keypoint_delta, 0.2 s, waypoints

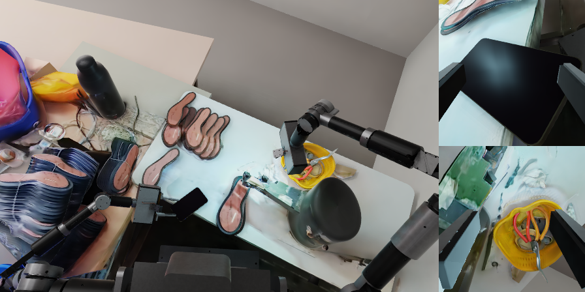R 251 1028 383, 0 100 1, -11 -1 99, 44. L -164 1301 272, 90 43 -1, -21 42 -88, 58. Camera 1356, 2 92 39, 100 -2 0

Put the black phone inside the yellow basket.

R500500500501500496500500505 L482518483501507517507471503
